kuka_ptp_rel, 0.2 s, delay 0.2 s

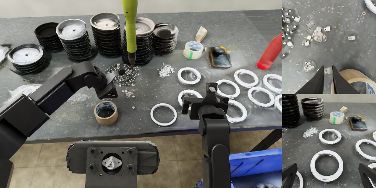R joints -4 6 -2 -120 -5 -1 53, 449 -231 132, 94 -1 -33, 0 -100 3, 99. L joints 51 -27 -53 78 59 -28 -71, 509 90 58, 17 -44 -88, -91 -42 3, 13. Camera 22 -28 665, 63 1 -78, 3 -100 0

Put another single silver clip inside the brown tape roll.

L: PTP_REL {A1 -4.35, A2 -1.31, A3 0.83, A4 7.82, A5 -3.57, A6 12.41, A7 -0.61}
L: GRIP(10.0)
